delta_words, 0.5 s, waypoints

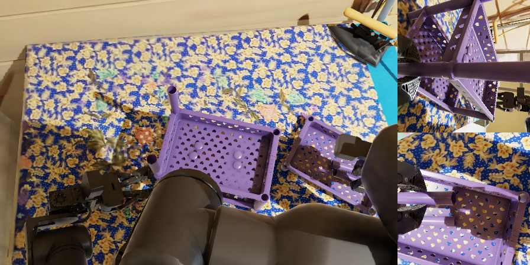R 420 959 228, -4 100 1, 28 0 96, 18. L -75 922 218, 88 34 32, 34 0 -94, 18. Camera 1030, 1 94 35, 100 -1 0

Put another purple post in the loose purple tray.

R right 1 down 45 tipaway 0 close 18 L right 0 tipaway 0 close 18
